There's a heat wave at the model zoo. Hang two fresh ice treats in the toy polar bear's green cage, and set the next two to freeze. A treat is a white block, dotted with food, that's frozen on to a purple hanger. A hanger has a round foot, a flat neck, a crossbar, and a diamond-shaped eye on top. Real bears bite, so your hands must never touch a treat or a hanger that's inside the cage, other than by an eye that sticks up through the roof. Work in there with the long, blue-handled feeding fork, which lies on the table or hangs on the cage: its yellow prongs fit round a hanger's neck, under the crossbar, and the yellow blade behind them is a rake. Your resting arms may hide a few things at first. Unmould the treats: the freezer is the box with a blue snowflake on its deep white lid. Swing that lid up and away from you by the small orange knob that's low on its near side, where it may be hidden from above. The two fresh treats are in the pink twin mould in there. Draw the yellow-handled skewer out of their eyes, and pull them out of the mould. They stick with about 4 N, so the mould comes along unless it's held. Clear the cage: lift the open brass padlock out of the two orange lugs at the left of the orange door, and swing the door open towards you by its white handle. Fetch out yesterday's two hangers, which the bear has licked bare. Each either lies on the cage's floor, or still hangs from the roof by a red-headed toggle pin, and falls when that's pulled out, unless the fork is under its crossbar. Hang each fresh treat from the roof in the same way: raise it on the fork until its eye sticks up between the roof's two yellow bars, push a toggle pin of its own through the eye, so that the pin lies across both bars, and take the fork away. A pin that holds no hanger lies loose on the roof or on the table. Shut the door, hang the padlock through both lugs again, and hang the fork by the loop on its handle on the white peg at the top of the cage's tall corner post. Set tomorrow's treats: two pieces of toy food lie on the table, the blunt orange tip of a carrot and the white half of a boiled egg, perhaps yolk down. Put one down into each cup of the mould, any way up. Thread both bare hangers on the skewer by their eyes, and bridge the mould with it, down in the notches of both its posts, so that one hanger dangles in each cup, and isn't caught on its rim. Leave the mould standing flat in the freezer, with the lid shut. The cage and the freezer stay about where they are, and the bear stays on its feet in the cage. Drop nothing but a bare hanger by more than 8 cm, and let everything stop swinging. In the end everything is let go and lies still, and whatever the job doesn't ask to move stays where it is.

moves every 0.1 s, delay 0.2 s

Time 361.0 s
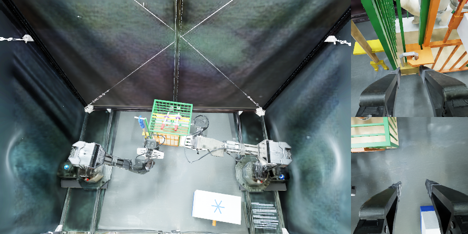C564 R530748331507595530599498485034 L473790350516550585598500481028

L499501499
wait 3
L500500499500500500514
L500500499500500500513
L499500500500500500511
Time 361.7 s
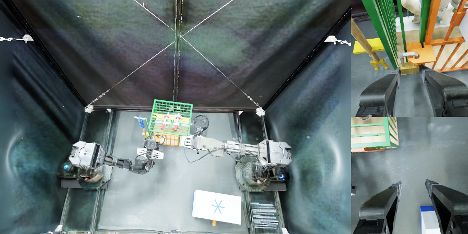C564 R530748331507595530599498485034 L472791350516550585598501481028

hold
hold
hold
hold
